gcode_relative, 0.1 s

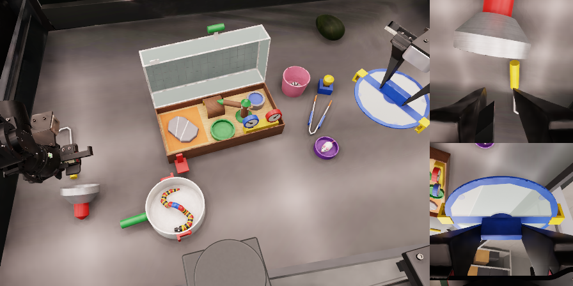R 290 -351 272, -22 50 -84, -91 -42 -1, 46. L 391 281 79, 32 -9 -94, 4 100 -9, 32. Camera 32 38 713, 47 -11 -88, -24 -97 0

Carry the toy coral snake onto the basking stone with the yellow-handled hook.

T1 G91 G1 X0.1 Y0.4 Z0.3 A0.0 B0.0 C0.0 S0.2
T2 G91 G1 X2.5 Y0.9 Z-2.7 A0.3 B-0.1 C0.4 S30.6
